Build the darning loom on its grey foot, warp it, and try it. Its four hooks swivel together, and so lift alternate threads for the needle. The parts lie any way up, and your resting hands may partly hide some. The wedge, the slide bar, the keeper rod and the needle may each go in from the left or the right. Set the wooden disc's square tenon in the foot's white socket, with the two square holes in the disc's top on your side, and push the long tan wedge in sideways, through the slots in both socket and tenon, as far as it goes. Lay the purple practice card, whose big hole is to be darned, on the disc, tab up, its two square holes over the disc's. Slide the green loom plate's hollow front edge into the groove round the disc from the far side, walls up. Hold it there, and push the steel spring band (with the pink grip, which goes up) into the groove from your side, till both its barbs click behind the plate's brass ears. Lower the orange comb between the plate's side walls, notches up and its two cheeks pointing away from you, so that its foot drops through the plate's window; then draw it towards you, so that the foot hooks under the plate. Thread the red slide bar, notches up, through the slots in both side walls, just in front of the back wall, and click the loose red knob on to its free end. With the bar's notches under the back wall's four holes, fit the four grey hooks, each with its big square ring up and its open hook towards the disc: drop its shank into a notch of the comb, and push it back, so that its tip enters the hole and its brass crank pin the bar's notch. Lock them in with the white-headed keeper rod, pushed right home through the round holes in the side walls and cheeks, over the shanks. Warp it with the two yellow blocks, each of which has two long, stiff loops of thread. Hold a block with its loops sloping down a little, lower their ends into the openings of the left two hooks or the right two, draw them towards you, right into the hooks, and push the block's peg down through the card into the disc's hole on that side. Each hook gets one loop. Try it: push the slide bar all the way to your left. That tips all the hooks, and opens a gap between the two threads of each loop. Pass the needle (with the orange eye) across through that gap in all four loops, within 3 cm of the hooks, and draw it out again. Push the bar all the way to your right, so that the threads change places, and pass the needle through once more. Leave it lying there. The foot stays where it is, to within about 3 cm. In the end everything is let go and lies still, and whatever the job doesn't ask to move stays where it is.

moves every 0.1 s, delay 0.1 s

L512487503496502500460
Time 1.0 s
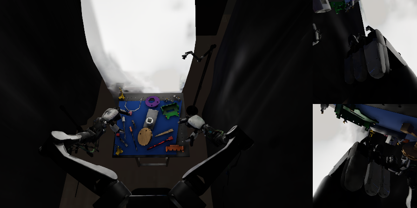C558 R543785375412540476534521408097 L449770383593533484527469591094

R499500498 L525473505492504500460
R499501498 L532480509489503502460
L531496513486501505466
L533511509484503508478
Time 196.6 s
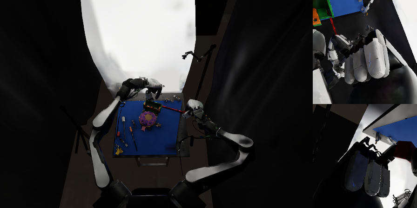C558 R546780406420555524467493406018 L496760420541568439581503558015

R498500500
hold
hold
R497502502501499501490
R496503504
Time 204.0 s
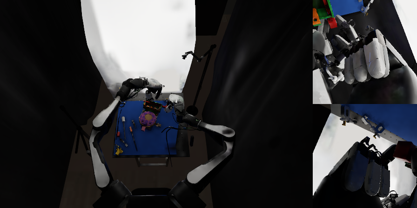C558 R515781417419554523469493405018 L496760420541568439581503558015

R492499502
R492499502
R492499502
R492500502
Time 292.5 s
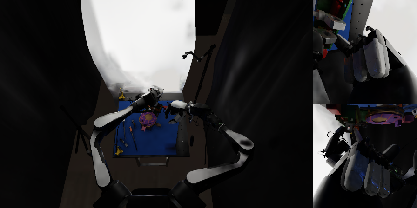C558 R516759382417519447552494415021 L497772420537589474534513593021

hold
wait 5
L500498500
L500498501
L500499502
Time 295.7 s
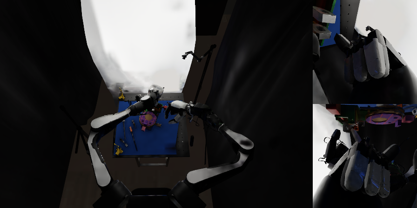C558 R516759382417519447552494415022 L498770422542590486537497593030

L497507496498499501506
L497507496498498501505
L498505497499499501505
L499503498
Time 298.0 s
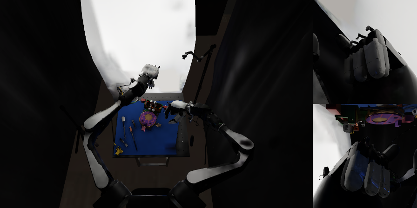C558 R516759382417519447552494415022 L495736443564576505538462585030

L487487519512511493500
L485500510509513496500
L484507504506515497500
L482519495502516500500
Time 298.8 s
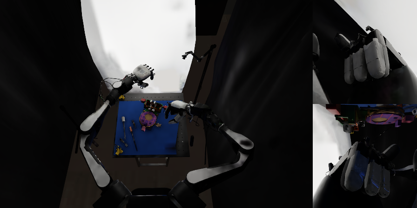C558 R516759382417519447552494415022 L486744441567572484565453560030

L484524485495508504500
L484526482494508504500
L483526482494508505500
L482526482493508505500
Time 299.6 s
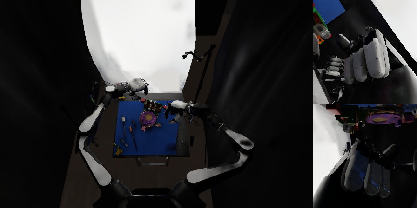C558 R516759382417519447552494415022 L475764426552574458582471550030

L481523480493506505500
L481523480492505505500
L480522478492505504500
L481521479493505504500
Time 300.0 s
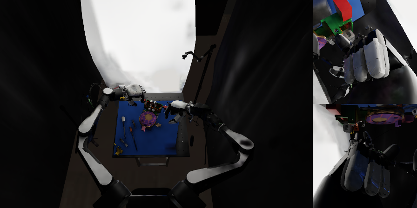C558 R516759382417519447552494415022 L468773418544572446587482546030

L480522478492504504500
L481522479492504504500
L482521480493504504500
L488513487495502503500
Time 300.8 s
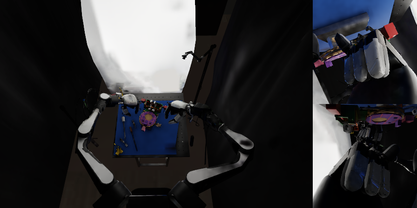C558 R516759382417519447552494415022 L458787406534566433591496541030

L497507494
L497506495499501501500
L497506495
L497505495499501501500
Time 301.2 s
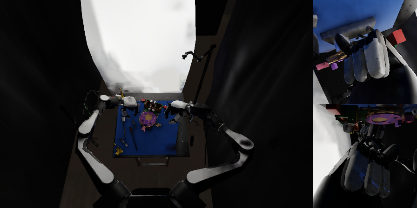C558 R516759382417519447552494415022 L457789404532565432591497541030

L497506495
L498504496
L499502497
hold
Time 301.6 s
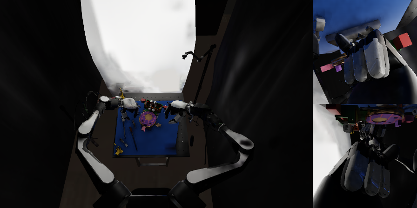C558 R516759382417519447552494415022 L456791402531565431592498540030

hold
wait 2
L500506499499500500500
L501513498
L501516497
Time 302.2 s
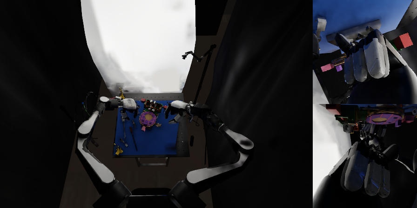C558 R516759382417519447552494415022 L456793402532565431591498540030

L503515496
L503511497
L502509497
L502506498
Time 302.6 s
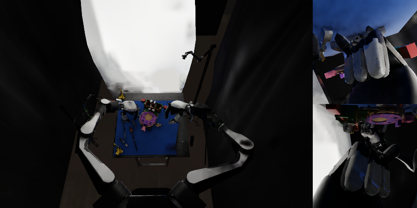C558 R516759382417519447552494415022 L456797401531564430592498540030

L501505498
L501503499
L501502499
L501501499499500500472
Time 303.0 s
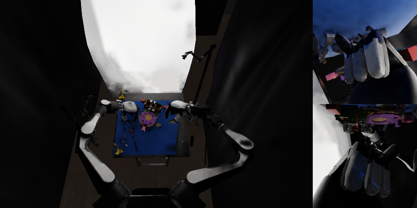C558 R516759382417519447552494415022 L456798401532564430592498540030

L501501499499500500472
L502501500500501500484
L501501500500500500492
L501501500500500500492
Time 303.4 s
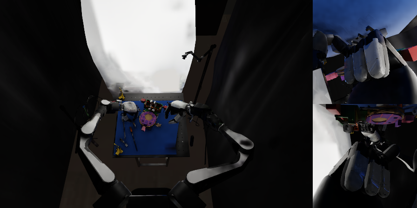C558 R516759382417519447552494415022 L456798401532564430592498540011

L500501500500500500492
L500492499
L500483499
L500477500
L499474502
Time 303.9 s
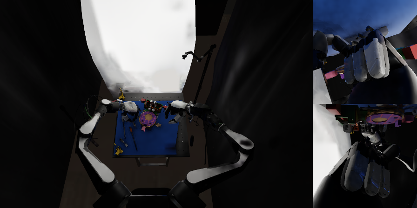C558 R516759382417519447552494415022 L457794400531564429592499539011

L497483502
L497492501
L498498500
hold
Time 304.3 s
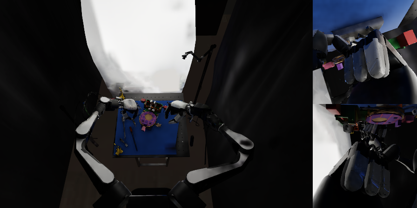C558 R516759382417519447552494415022 L457790400531564430592498540011

hold
hold
hold
hold
hold
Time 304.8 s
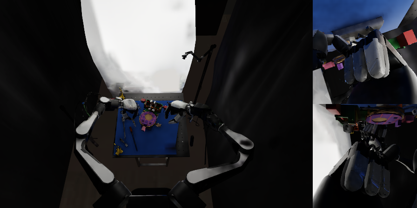C558 R516759382417519447552494415022 L457790400531564430592498540011

hold
R503501501493502499508 L502485499506504499492
R505501501486504498508 L504470498512508497492
R505502502491503498507 L505470497511506496492
R503502503491503499506 L506471494511506496492
R503502501486505499505 L509469492513507496492
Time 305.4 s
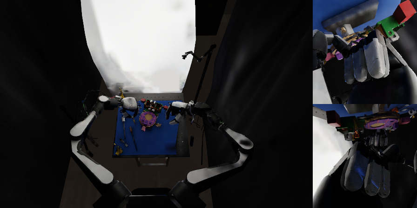C558 R518759381414509449548477415024 L459781399527573438595490530011

R502503502490503498505 L509473493510505496492
R501502502491503498505 L511473491510506496492
R500501500487504499505 L514472490513507497492
R500502500490502499505 L513476491510506497492
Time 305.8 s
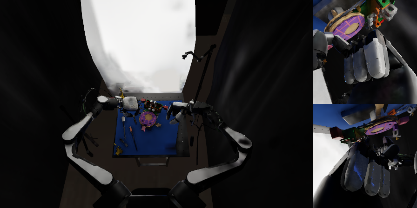C558 R519760382411501454542461418025 L463770396526581448596481519011

R500502500489502498505 L516477489511507496492
R499502500485504498505 L518475488514508496492
R499503500491502499505 L514480490510506496492
R498503499490502499505 L517481488510506496492
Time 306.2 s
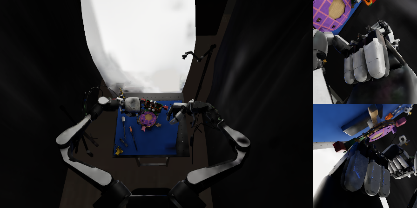C558 R519761381409496458538447424025 L470761392527587458596473505011

R497502498484505499505 L521479487514508496492
R498503499490502498505 L516484489510506497492
R498504499490502499500 L518485487509506496492
R497503498484504499500 L522483486514508496492
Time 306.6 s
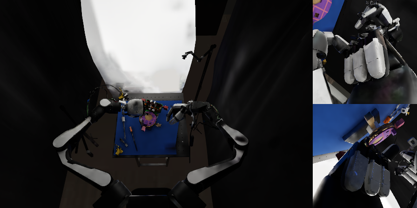C558 R518761381407489465533434432025 L476756388527592471595469492011

R497505497482505498500 L527483482516510495492
R496506497482504498500 L528484480516511495492
R495506496481504498500 L527488481515510495492
R495506496481504498500 L526490483515510495492
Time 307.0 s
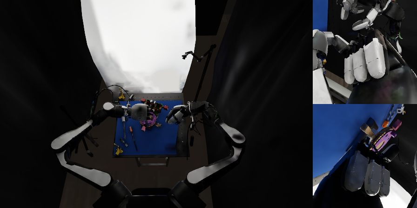C558 R517762380404481478528418450025 L486749382532594490590467471011

R494505496482504498500 L524494483515510495492
R494505497482504498500 L523497484515510495492
R494505496481504498500 L520500484514511496492
R494505496481504498500 L519501485515511496492
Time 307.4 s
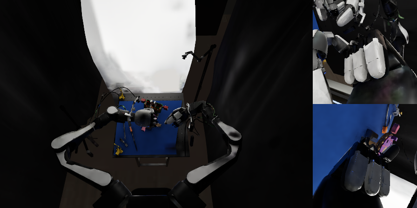C558 R515764379403478491524407472025 L494747377539592508582469452011

R494505495481504498500 L515502489515511495492
R493505495481505499500 L511503491514511495492
R493504495481505499500 L506503494507507498492
R493503495481504498500 L502502498
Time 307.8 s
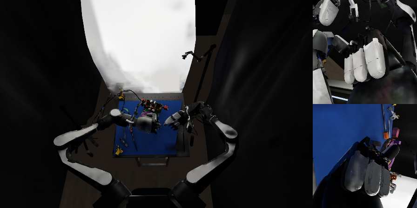C558 R512765378402479504521402497025 L498747374546587519573475437011

R493503495481504498500
R493503495481504499500
R493503494481504499500
R493502495481505499500
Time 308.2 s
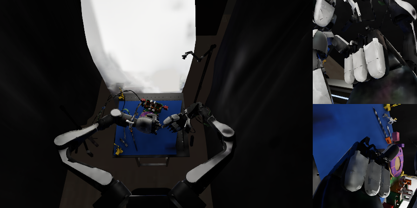C558 R510766377403483517520405522025 L498747374546587519573475437011

R492501494481505499500
R493500494481505499500
R493499494482504499500
R493499494483504499500
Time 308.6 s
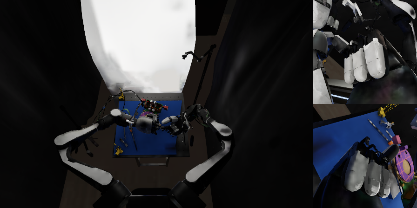C558 R507766376405491529522413544025 L499747374546587519573475437011

R495499495488502499500
R495498495489502499500
R494497495487503499500
R495496494488503500500
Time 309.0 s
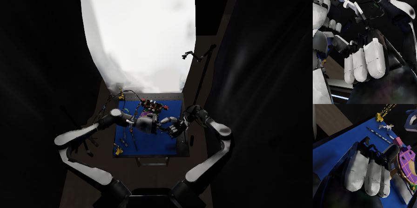C558 R506765375407498536524422558025 L499747374546587519573475437011

R498498496494501500500
R499499498
hold
hold
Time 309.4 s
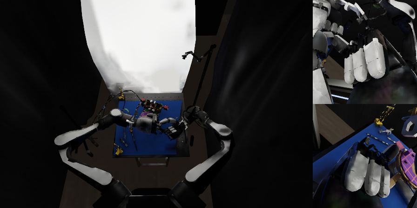C558 R505765374407499536525426562025 L499747374546587519573475437011

R496496497499500500509
R491492493499500500509
R489490491500500501508
R490489493500501501507
R493492495500501500506
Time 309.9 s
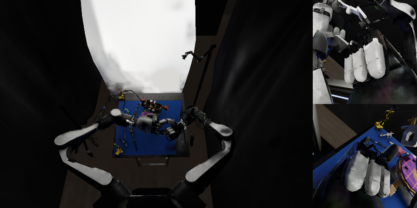C558 R501762371407501537525427564029 L499747374546587519573475437011

R495493497501500500505
R497495498501500500505
R497496498501500501505
R499498498501500500505
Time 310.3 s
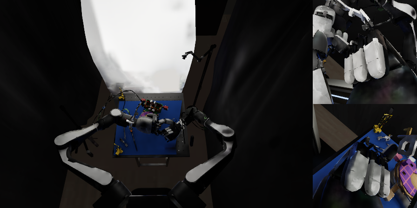C558 R499761370407500537525427564030 L499747374546587519573475437011

R500499500500500500505
R500499501500501500469
R500499501500501500469
R501499500501500500482
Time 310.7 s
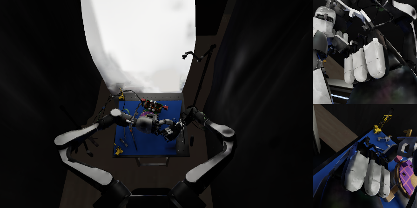C558 R499760370407500537525427564020 L499747374546587519573475437011

R501499500501500500483
R500499501500500500483
R500500501500500500483
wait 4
L500500500500500500524
L500500500500500500524
L500500500500500500518
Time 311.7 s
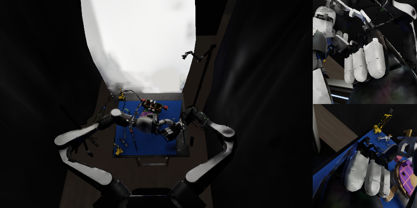C558 R499760370407500537525427563020 L499747374546587519573475436019

L500500500500500500511
L500500500500500500507
L500500500500500500506
L500500500500500500505
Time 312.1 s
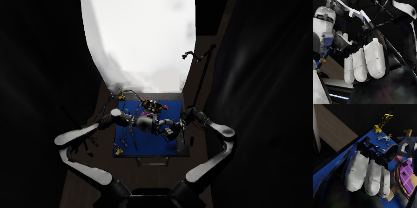C558 R499761370407500537525427563020 L499747374546587519573475436025

L500500500500500500505
L492494493
L484487486
L479482482
L478481482
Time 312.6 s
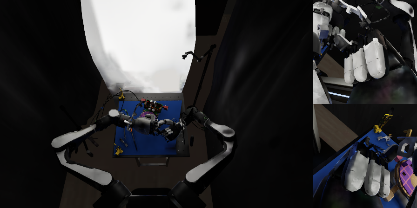C558 R499760370407500537525427563020 L494744370546587518573474436026

L485488489
L493495496
L498500500
hold
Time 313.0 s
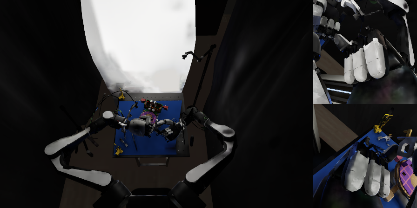C558 R499760370407500537525427563020 L491740367547587518573474436026

hold
R499504498507497497490 L496499499493496500500
R498509496513494495490 L492498498486493501500
R498510497517492494490 L488498501483492501500
R498510498517492494490 L487499504484491501500
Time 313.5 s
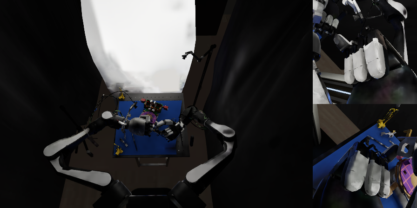C558 R499764369405502530515417554020 L488741366543590506577467446026

R498509501517492494490 L485502507484491501500
R499508502517492494490 L483503510483491501500
R499507504517492494490 L482506512483491501500
R499507505517491494490 L482507513484491501500
